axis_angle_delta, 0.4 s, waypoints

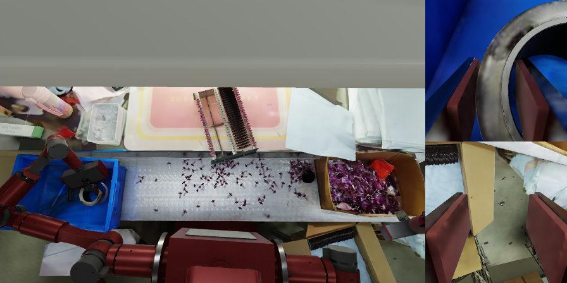R 174 -644 224, -14 -44 -89, 32 -87 38, 36. L 249 533 63, -54 -29 -79, -35 93 -10, 21. Base. Camera 222 32 1036, 28 2 -96, 6 -100 0

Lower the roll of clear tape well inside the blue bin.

right position: 0.0 0.0 0.0; gripper: 3.6
left position: 0.0 0.0 -0.1; rotation: 0.15 0.99 0.04 0.2; gripper: 3.8
